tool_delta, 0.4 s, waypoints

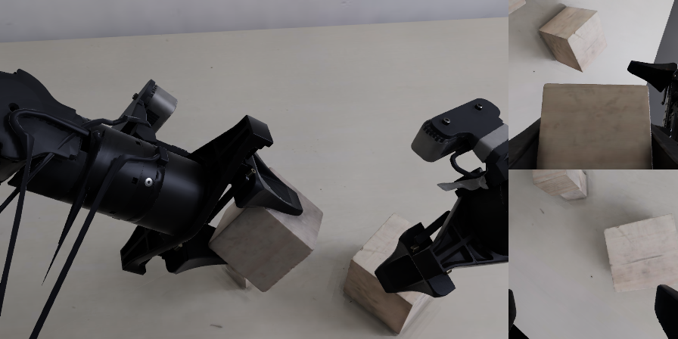R 153 505 276, -46 88 11, 74 31 59, 99. L 3 449 272, 74 66 10, 63 -74 24, 60. Camera 686, 0 81 59, 100 0 0

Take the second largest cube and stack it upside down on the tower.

R497544538476486479501 L535481513521511555459
